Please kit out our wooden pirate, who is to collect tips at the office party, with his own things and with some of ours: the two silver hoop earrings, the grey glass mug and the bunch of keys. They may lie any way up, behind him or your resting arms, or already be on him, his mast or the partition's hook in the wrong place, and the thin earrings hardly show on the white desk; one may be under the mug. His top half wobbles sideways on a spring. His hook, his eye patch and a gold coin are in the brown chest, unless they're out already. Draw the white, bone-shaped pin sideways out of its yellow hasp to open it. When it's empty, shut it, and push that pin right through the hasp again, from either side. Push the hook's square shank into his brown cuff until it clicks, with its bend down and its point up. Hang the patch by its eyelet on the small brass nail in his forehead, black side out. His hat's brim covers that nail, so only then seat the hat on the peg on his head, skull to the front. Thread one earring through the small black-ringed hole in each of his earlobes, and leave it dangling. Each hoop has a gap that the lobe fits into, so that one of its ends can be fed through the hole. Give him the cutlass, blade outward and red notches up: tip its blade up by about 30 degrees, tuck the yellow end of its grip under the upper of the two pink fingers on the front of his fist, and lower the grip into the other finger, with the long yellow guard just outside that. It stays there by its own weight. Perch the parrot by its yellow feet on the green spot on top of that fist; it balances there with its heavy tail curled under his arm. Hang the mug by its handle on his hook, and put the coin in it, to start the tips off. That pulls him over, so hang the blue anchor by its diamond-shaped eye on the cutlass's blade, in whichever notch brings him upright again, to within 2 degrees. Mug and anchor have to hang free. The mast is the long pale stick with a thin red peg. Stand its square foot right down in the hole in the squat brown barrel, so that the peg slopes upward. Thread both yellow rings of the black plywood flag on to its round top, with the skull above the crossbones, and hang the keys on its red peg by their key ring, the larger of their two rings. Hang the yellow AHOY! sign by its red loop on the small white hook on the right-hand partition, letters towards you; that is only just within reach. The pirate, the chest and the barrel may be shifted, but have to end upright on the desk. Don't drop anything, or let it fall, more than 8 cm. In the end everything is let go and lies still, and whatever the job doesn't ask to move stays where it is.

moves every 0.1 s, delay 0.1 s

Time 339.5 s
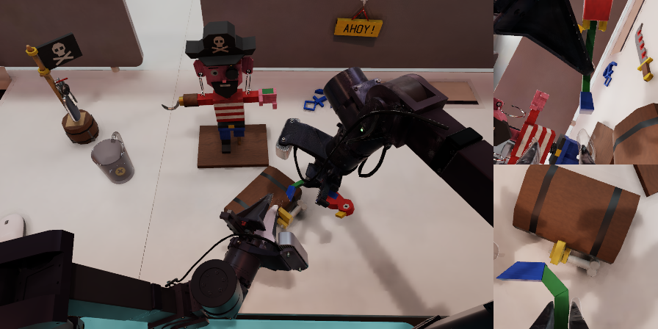C557 R523631324464593507536507593009 L507627315547502588540588477026

L506504495501503503500
L506504495501503503500
L507505494501503503500
L507505493501503504500
L506503495500502503500
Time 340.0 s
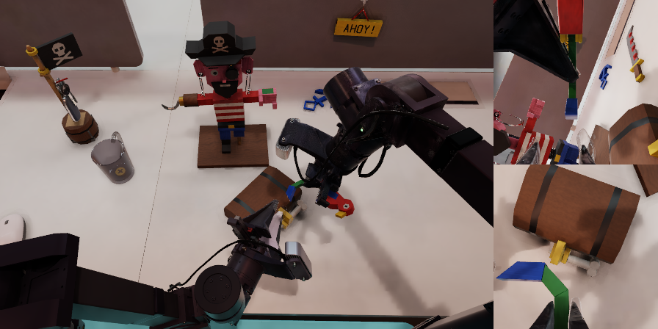C557 R523631324464593507536507593009 L509629313550503587535591477026

L504502498
L502501500
hold
hold
hold
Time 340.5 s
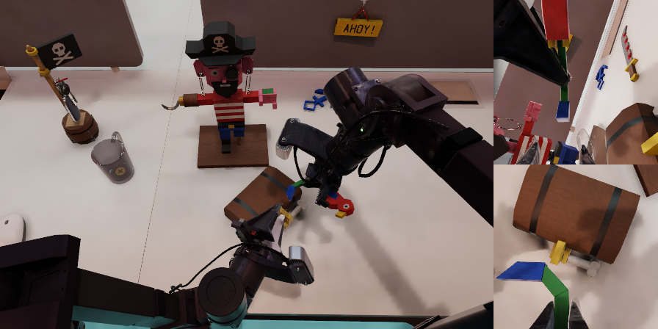C557 R523631324464593507536507593009 L510630312550504586532592477026

L504500505
L506500509501501498500
L508501514
L508501515
L508500513
L506501508
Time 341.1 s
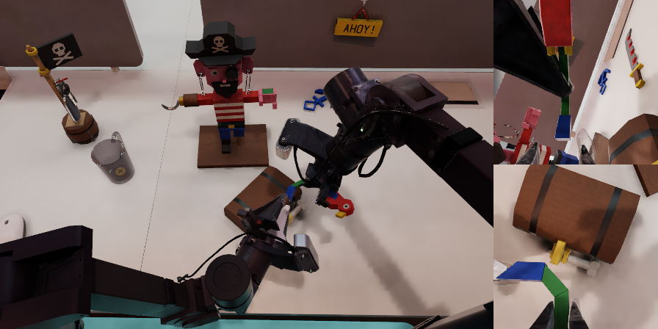C557 R523631324464593507536507593009 L513629318551503586534591477026

L505501506
L505502506
L505502506500500500500
L504502506
L504502506
